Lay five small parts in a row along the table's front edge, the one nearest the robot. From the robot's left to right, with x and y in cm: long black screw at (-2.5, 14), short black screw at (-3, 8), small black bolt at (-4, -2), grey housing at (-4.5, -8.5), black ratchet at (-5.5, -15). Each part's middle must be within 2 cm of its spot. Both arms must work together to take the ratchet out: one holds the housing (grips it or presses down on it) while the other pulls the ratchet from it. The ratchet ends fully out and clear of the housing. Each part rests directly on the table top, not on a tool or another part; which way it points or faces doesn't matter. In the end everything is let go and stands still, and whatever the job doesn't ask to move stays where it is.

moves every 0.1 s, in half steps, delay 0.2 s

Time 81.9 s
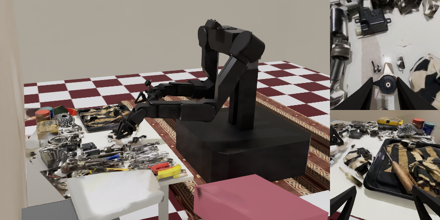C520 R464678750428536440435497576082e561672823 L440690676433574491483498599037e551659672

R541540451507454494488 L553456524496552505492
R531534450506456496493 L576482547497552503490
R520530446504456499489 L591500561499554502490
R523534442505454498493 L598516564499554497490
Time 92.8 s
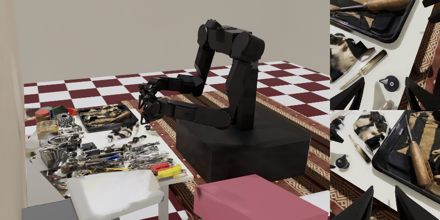C520 R465685751455571445423500563034e544667829 L471689717446573542562501579059e567665665

L429496404503448503491
L426506399500446500495
L421498401502448501492
L417490401503448503495
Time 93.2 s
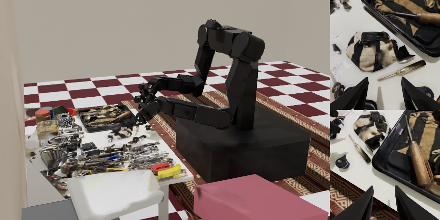C520 R465685751455571445423500563034e544667829 L459688699433572519528501596048e565666669

L419494396502446501491
L424502400503448499494
L430510411501452498492
L438518420501456498500
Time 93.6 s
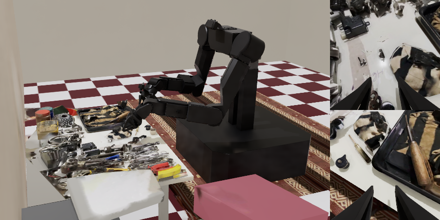C520 R465685751455571445423500563034e544667829 L443686678429570493490501600038e555662673

L463534457503466497500
L487546484501474496500
L501542504501486496500
L502536507501496496500e492492499
